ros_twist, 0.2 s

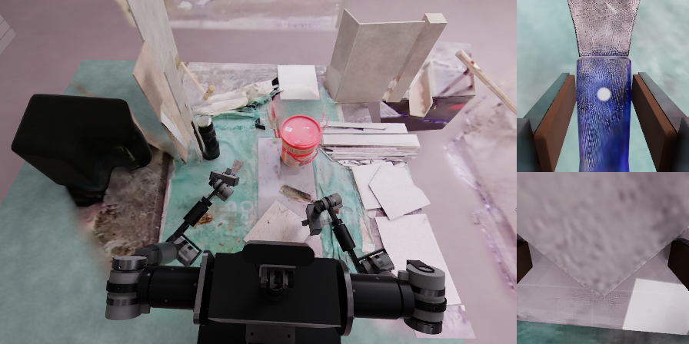R 410 -220 22, 0 -1 -100, 99 15 0, 74. L 676 238 92, 55 -16 -82, -28 -96 0, 30. Camera -108 30 1496, 51 3 -86, 4 -100 -1

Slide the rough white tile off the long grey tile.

right_twist: {linear: {x: 0.006, y: 0.187, z: -0.004}, angular: {x: -0.01, y: 0.00, z: 0.12}}
right_gripper: {position: 0.074}
left_twist: {linear: {x: 0.000, y: 0.000, z: 0.000}, angular: {x: 0.00, y: 0.00, z: 0.00}}
left_gripper: {position: 0.000}
